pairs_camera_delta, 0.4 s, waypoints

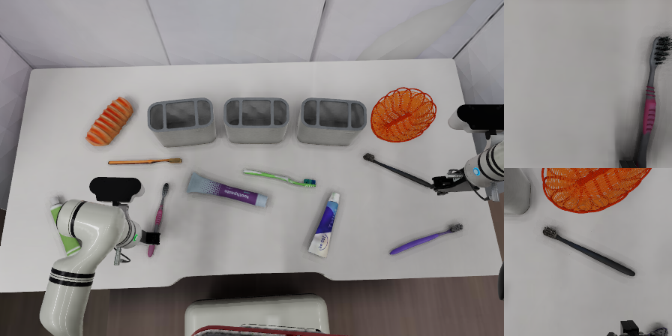R 409 48 773, 0 30 95, 100 0 1, 0. L -250 174 853, -1 30 96, 100 0 0, 0. Camera 877, 1 -30 -95

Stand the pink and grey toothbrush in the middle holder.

R: position x=+0 y=+0 z=+0 | L: position x=+20 y=-14 z=-11 rotation rx=-0.1 ry=+0.1 rz=-0.1 grip=+20
